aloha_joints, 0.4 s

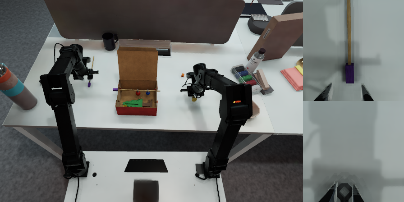R joints 7 108 74 -38 1 0, 406 -257 32, 28 3 -96, 10 -100 0, 17. L joints 7 128 112 -61 1 4, 480 353 55, 20 1 -98, 5 -100 0, 31. Camera -182 -1 871, 54 -2 -84, 0 -100 3
[0.118, 2.228, 1.954, -1.066, 0.024, 0.072, 0.35, 0.118, 1.893, 1.295, -0.670, 0.024, 0.004, 0.20]

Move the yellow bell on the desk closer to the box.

[0.118, 2.228, 1.954, -1.066, 0.024, 0.072, 0.34, 0.184, 1.763, 1.134, -0.623, -0.054, -0.264, 0.13]
